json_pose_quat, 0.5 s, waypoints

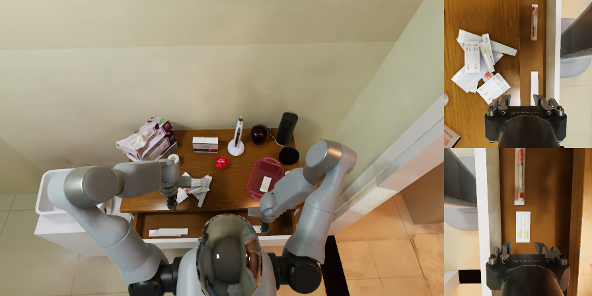R 255 -202 -95, -1 0 -100, 100 -3 -1, 51. L 324 198 84, -1 0 -100, -100 3 1, 50. Camera -100 25 1240, 52 -3 -85, -5 -100 1
{"right": {"position": [0.255, -0.202, -0.095], "rotation": [0.003, -0.717, -0.697, 0.003], "gripper": 0.051}, "left": {"position": [0.324, 0.198, 0.084], "rotation": [0.004, 0.697, -0.717, -0.005], "gripper": 0.050}}

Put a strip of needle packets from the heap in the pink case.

{"right": {"position": [0.255, -0.203, -0.094], "rotation": [0.000, -0.716, -0.698, 0.003]}, "left": {"position": [0.452, 0.130, 0.110], "rotation": [0.002, 0.694, -0.720, -0.001], "gripper": 0.051}}
